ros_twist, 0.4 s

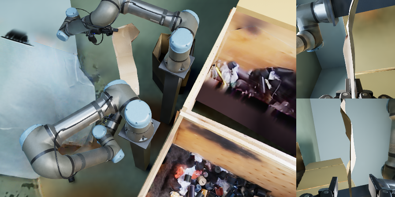R -205 -45 784, -9 98 16, 13 -15 98, 50. L -480 327 850, 96 28 9, 3 19 -98, 9. Camera 238 -588 2197, -20 38 -90, 89 46 0

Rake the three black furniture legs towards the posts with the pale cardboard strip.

right_twist: {linear: {x: 0.001, y: 0.011, z: 0.002}, angular: {x: 0.02, y: 0.01, z: 0.02}}
right_gripper: {position: 0.050}
left_twist: {linear: {x: 0.000, y: 0.000, z: 0.000}, angular: {x: 0.00, y: 0.00, z: 0.00}}
left_gripper: {position: 0.000}
